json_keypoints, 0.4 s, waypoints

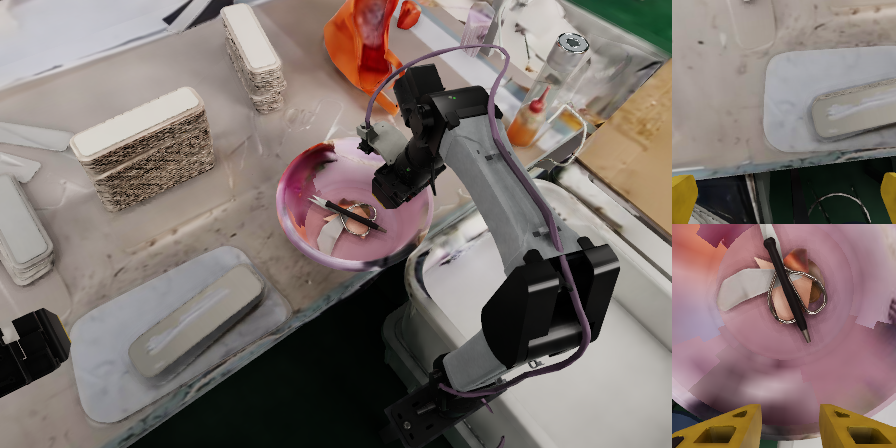R 318 -285 207, 25 7 -96, 25 -97 -1, 29. L 274 277 312, 47 0 -88, 3 -100 1, 94. Camera 9 22 811, 42 -27 -86, -48 -88 4
{"right": {"points": [287.2, -293.0, 322.9, 311.7, -261.1, 207.3, 323.7, -308.1, 207.0]}, "left": {"points": [218.3, 277.1, 418.5, 275.7, 220.3, 312.9, 272.8, 334.7, 311.8]}}

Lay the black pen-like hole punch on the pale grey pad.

{"right": {"points": [342.7, -299.9, 216.3, 342.6, -268.6, 98.1, 370.3, -307.3, 97.4]}}
